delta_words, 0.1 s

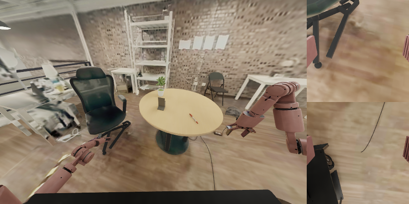R 526 473 365, 2 100 10, 99 0 -15, 81. L -449 717 529, -2 65 76, 100 2 1, 81. Base. Camera 611, 0 52 86, 100 0 0

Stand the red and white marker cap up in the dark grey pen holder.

R right 0 tipaway 0 L right 0 B510497509
